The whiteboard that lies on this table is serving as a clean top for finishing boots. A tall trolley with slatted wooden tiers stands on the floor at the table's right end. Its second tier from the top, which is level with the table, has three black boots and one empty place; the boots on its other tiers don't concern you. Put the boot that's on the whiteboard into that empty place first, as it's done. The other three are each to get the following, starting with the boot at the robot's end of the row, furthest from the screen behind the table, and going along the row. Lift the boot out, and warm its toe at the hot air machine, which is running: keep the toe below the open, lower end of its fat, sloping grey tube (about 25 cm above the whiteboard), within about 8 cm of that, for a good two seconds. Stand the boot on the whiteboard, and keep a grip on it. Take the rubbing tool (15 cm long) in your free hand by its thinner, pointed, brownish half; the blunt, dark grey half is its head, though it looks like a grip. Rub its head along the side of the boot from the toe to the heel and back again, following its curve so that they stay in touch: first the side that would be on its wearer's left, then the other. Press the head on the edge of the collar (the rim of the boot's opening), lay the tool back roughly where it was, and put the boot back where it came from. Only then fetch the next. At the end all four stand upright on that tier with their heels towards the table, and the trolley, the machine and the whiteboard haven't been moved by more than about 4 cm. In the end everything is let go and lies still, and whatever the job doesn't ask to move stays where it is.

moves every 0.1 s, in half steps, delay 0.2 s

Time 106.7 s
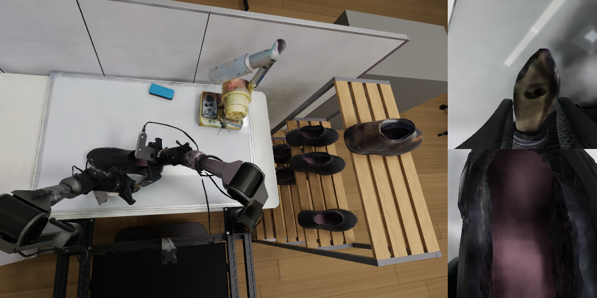C568 R479747309443582509508494600075 L472757284553585504447529580026

R501506488 L491500491498488500490
R501506488 L481500484496478498490
R501506488 L471498487498482498490
R501506486 L464494497500492498490
R501506486 L457492506502502500490
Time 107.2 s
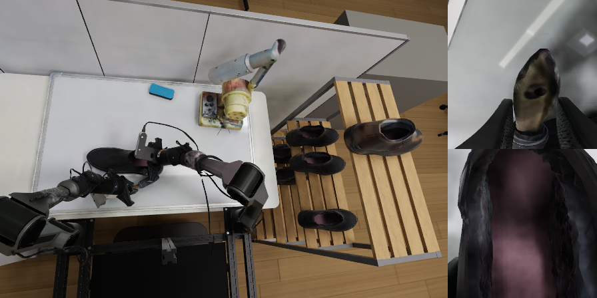C568 R479747309443582509508494600075 L470758282551586506442529576026

R501506488 L451492510
R501508488 L447492511502506500490
R503506488 L445490513502506500490
R503506488 L445490513504508502490
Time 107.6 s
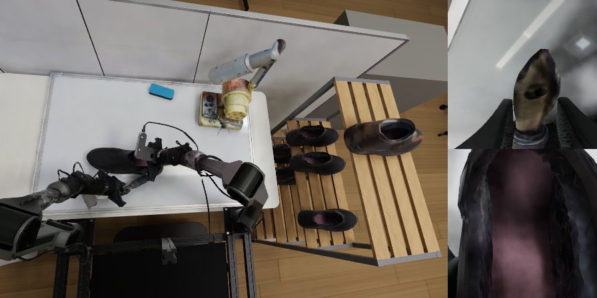C568 R479747309443582509507494600075 L462758282551586505442529576026

R503508488 L448488516504510502490
R503508488 L450488516506510503490
R503506488 L448488516506510503490
R503506488 L448490516506510503490
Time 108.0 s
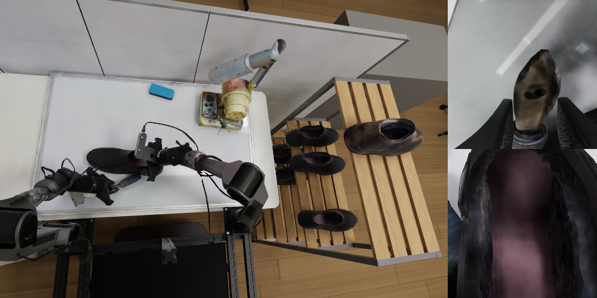C568 R479747309443582509507494600075 L452758283549587504444528578027

R503506488 L446490515504510502490
R503506488 L446490515504510502490
R503506488 L444492515504510502490
R503506488 L444492517504510504490
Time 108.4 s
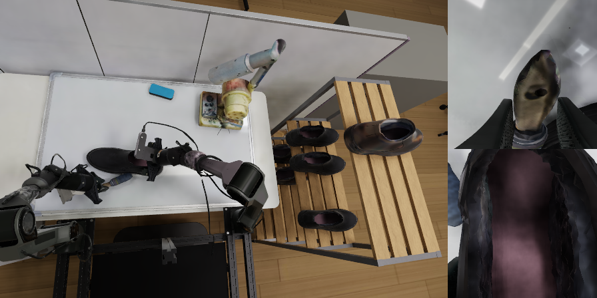C568 R479747309443582509507494600075 L442757284547588503447526581027

R503506488 L444494517504512504490
R503506488 L442494521504516502490
R503506488 L442496523502518502490
R503506488 L441496527502522500490
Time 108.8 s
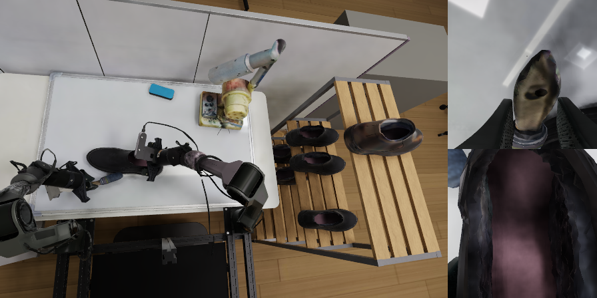C568 R479747309443582509508494600075 L433757286545589501451524584027

R503506488 L439496531502524500490
R503506488 L439496537502530502490
R503506488 L440494541502534502490
R503506488 L444494545502538504490
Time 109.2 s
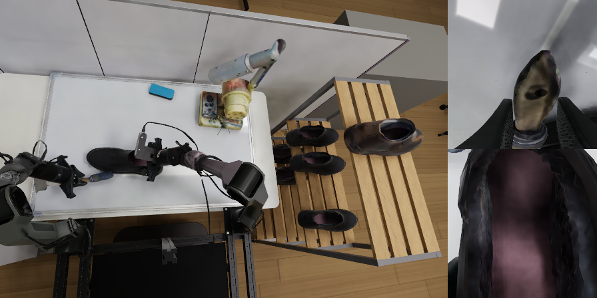C568 R479747309443582509508494600075 L423757289544590495462524589027

R503506488496496496490 L446492547502538504490
R503506488 L449492552501540506490
R503506488 L455490552501542508490
R503506488 L461488553501540508490
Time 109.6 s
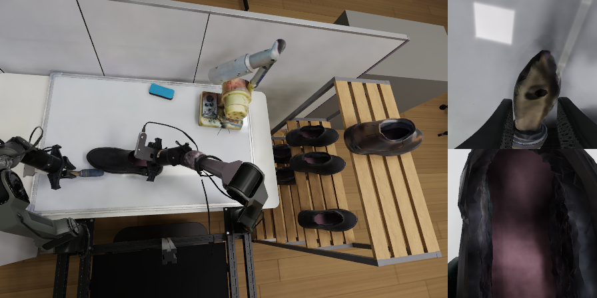C568 R479747309443582509509495599075 L413758296540591486481523595027

R503506488 L469488552501540506490
R503506488498496498490 L478490544502534504490
R503506488498494498490 L487490537504528504490
R503506488498494498490 L492490521502518500490
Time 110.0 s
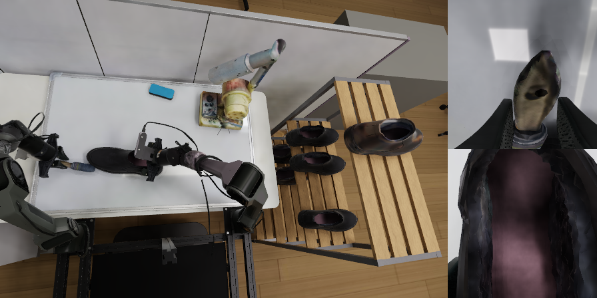C568 R479747309443582509509495599075 L405757305532593480499521598027

R503506488498494496490 L493492511500510498490
R503506488498494496490 L483490515506502497490
R503506488498496498490 L472486522510498497490
R503506488 L462474541524498498490
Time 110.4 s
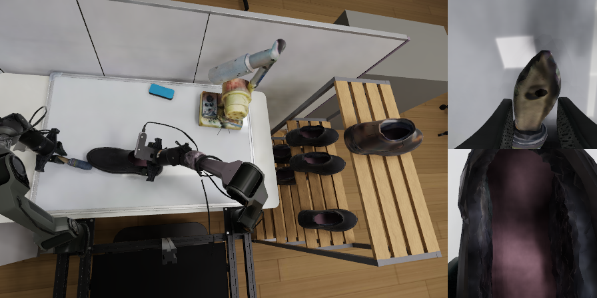C568 R479747309443582509509495599075 L403757308529593479507520598027

R503506488498494498490 L461464557536500501490
R505506488498494496490 L476468570542500500490
R505506490498494496490 L489472577545498496490
R505506490 L519492576539496487490
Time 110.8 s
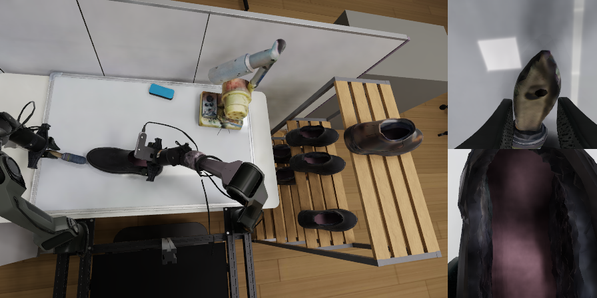C568 R479747309443582509509495600075 L397755314529595491504508600027

R505506490 L540508570534496479490
R505506490 L554516553526496480490
R505506490 L559520533518498481490
R505506490 L549512518511500487490
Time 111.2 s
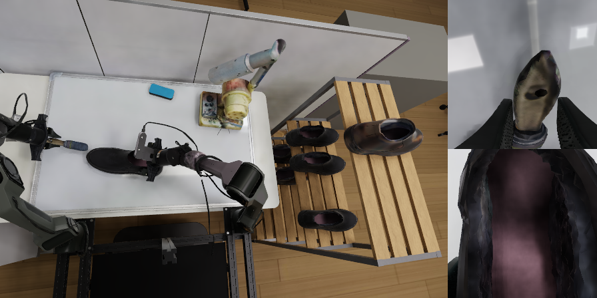C568 R479747309443582509508495600075 L398755325535593512500487599027

R505506490 L539504511507502491490
R505506488 L528498506505504494490
R505506490 L520494504
R505506490 L516494503
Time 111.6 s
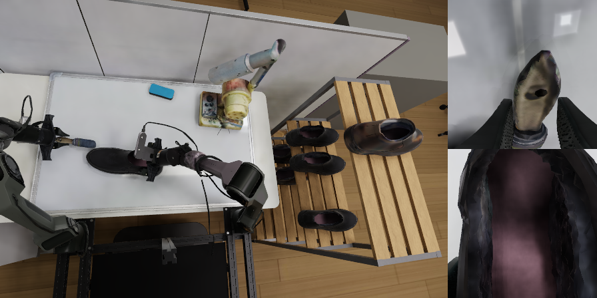C568 R479747309443582509508495600075 L403758327540590518496482598027

R505506490 L516494503
R505506490 L516494503
R505506488 L516494503
R505506490 L514494503
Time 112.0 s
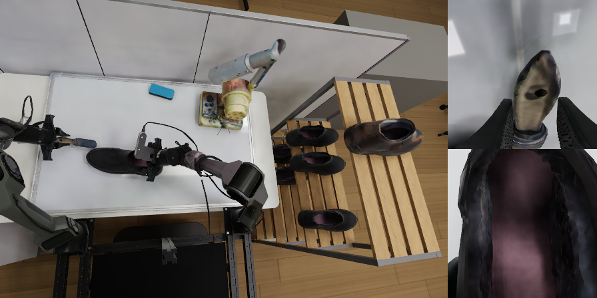C568 R479747309443582509508495600075 L404758328540590518496482598027

R505506490 L510496501
R505506490 L506496499
R505506490 L504496498
R505506490 L502496498
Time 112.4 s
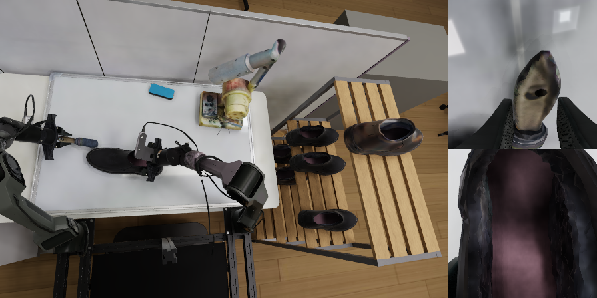C568 R479747309443582509508495600075 L405758328541589518497481598027

R505506490
R505506490
R505506490
R505506488
